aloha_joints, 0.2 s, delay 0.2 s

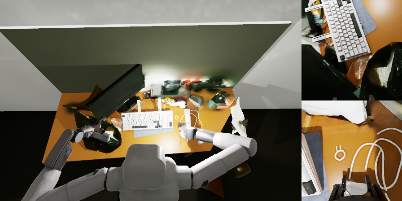R joints -70 116 29 -121 121 -3 -44, 401 -282 56, 53 -4 -85, -8 -100 0, 39. L joints -74 112 80 -130 -8 -6 -47, 341 318 233, 52 -31 -80, -77 24 -59, 70. Camera -8 0 1258, 46 -1 -89, -1 -100 1
[-1.298, 1.962, 1.403, -2.261, -0.132, -0.112, -0.821, 0.99, -1.227, 2.019, 0.513, -2.118, 2.119, -0.055, -0.766, 0.56]

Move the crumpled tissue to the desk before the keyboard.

[-1.298, 1.962, 1.403, -2.261, -0.132, -0.112, -0.821, 1.00, -1.202, 1.957, 0.562, -2.150, 2.117, 0.015, -0.801, 0.44]
